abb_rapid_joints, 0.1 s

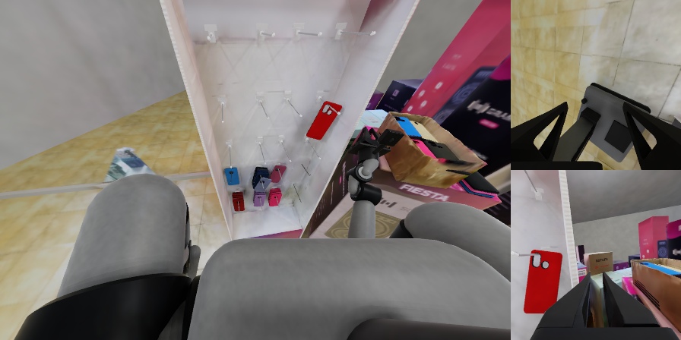R joints 23 1 21 -135 12 0 -5, 532 -351 166, 89 -26 39, -24 -97 -10, 19. L joints 0 16 12 4 91 0 19, -20 357 -422, -46 15 -87, 86 31 -40, 89. Torso joints 704. Base. Camera 64 60 446, 69 0 -72, 0 -100 0
T_ROB_R: MoveAbsJ [23.1,1.1,20.5,-134.6,11.7,-0.3,-5.2], vmax, fine, tool0;
T_ROB_R: g_MoveTo 19.3;
T_ROB_L: MoveAbsJ [-0.1,15.9,12.2,4.4,90.5,0.1,19.3], vmax, fine, tool0;
T_ROB_L: g_MoveTo 89.2;
Set_torso [703.7];
Set_base [0.0,0.0,0.0];

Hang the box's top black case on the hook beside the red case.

T_ROB_R: MoveAbsJ [20.6,2.8,25.1,-136.2,13.2,8.1,-6.1], vmax, fine, tool0;
T_ROB_R: g_MoveTo 18.5;
